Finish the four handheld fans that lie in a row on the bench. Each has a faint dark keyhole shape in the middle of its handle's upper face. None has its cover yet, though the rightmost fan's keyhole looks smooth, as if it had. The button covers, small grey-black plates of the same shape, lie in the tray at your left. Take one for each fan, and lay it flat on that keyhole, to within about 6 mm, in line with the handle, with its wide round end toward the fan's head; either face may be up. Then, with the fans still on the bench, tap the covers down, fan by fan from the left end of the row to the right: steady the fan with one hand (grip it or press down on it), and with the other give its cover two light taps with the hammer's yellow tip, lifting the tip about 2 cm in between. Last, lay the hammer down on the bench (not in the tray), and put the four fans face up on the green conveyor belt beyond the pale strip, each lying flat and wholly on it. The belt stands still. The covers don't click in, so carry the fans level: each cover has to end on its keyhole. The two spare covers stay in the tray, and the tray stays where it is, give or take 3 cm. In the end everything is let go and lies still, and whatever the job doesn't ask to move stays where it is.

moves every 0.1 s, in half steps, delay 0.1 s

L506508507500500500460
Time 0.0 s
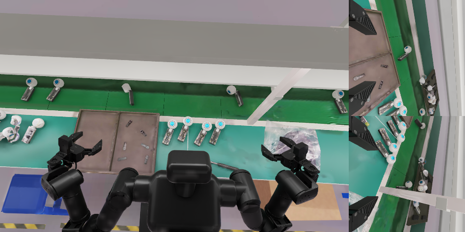C568 R618757321469560574593502537108e599769224 L392759329529560575593502462108e404762220

L510516513500500500460
L515520517500500500460
L515522517500500500467
L515522517500500500483
L515520517500500500492
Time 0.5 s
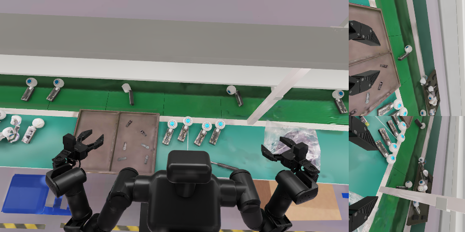C568 R618757321469560574593502537108e599769224 L395764333529560574593502463058e405763220

L517520518
L513516516
L513516516
L513518516
L515520517
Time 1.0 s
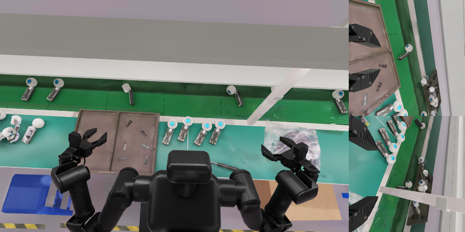C568 R618757321469560574593502537108e599769224 L398768336529560574593502463056e406765222

L515520517
L515520517
L515522517
L515522517
L512518513
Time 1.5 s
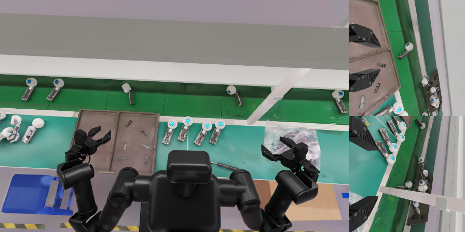C568 R618757321469560574593502537108e599769224 L402774341529560574593502463056e407767223

L511518515
L512520518
L515520517
L515520517
L514520519
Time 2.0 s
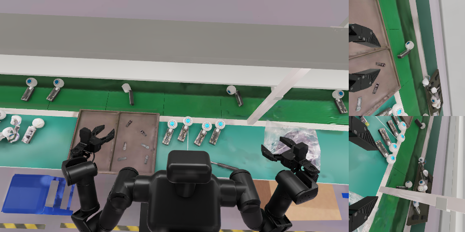C568 R618757321469560574593502537108e599769224 L404778344529560574593502463056e408768224

L515522517
L515522517
L512518513
L511516515
L512518518
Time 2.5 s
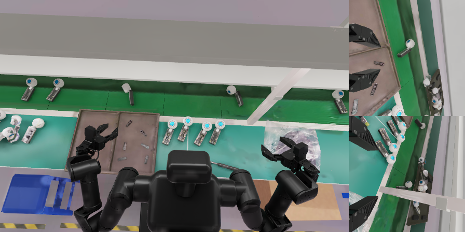C568 R618757321469560574593502537108e599769224 L407783348529560574593502463056e409770226

L514520519
L515520517
L515520517
L514522519
L514522519
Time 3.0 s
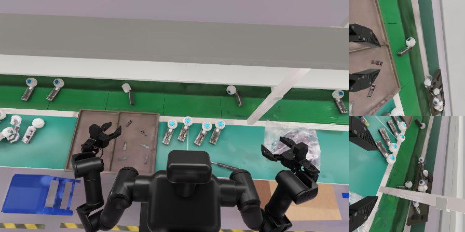C568 R618757321469560574593502537108e599769224 L411789352529560574593502463056e409771228

L512516513
L510516513490504504500
L511520515476506510500
L509512515479506509500
L513510516481506509500
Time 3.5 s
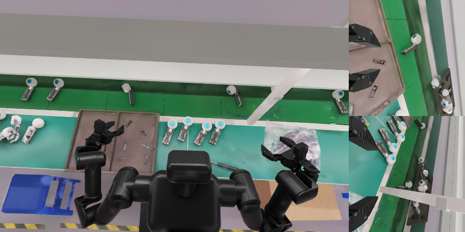C568 R618757321469560574593502537108e599769224 L413794356528569567592501461056e403770236

L513518516476506512500
L513510516481508509500
L511512515481506509500
L512520513476506512500
L512512513481506509500
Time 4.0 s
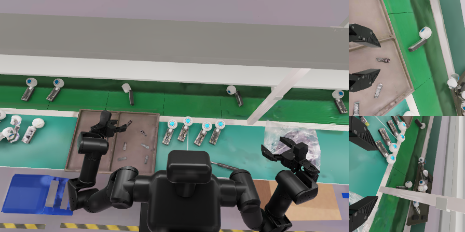C568 R618757321469560574593502537108e599769224 L416798358524583550590501456056e391763253

L509512515481506509500
L505514515478506512500
L496510516479504515500e449402576
L496510516479502513500e467414575
L496512516482502512500
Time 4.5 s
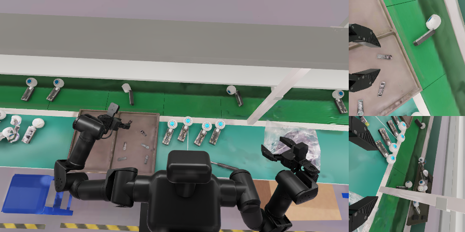C568 R618757321469560574593502537108e599769224 L419802361518593532587500450056e381746272

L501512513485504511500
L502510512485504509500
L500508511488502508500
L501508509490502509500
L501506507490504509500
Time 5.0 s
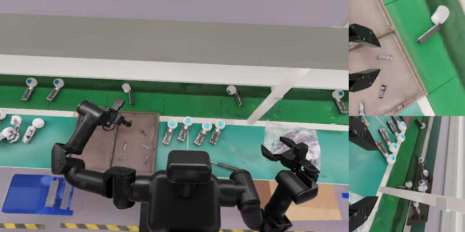C568 R618757321469560574593502537108e599769224 L420805363512597519585500448056e380735286

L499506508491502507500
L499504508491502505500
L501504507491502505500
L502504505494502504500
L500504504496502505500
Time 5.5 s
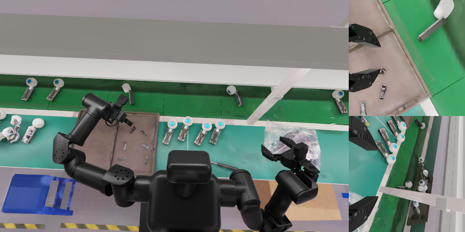C568 R618757321469560574593502537108e599769224 L421807365508599512584500446056e382729294

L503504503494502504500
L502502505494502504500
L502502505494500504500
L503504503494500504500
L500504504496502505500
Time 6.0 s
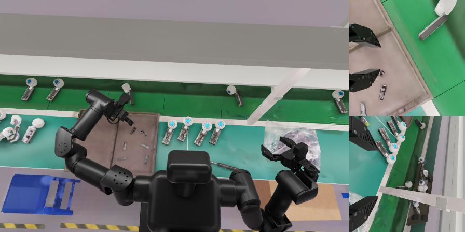C568 R618757321469560574593502537108e599769224 L421808366505600507584500445056e384726299

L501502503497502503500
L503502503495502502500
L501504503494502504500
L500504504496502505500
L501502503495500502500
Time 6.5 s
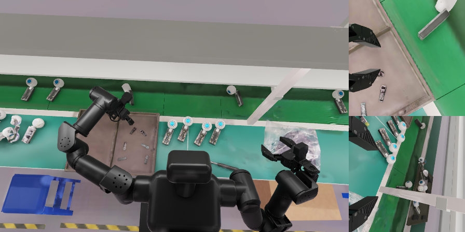C568 R618757321469560574593502537108e599769224 L422809366502600503583500444056e387724303

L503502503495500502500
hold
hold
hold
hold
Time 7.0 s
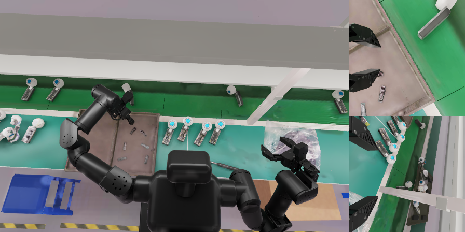C568 R618757321469560574593502537108e599769224 L422809367500600500583500444056e389723305

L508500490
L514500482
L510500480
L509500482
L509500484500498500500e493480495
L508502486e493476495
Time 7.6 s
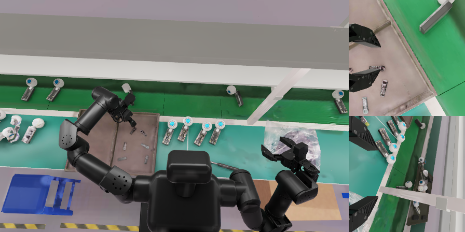C568 R618757321469560574593502537108e599769224 L426809363501600500583499444056e388723305

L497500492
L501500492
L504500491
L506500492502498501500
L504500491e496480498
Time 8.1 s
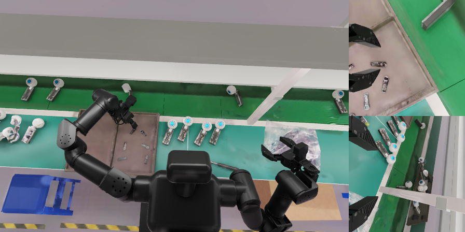C568 R618757321469560574593502537108e599769224 L427809360501600500583500445056e387720304

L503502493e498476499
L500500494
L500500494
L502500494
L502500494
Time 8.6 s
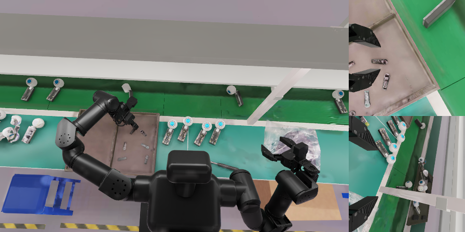C568 R618757321469560574593502537108e599769224 L429809358500600500584500445056e386716303

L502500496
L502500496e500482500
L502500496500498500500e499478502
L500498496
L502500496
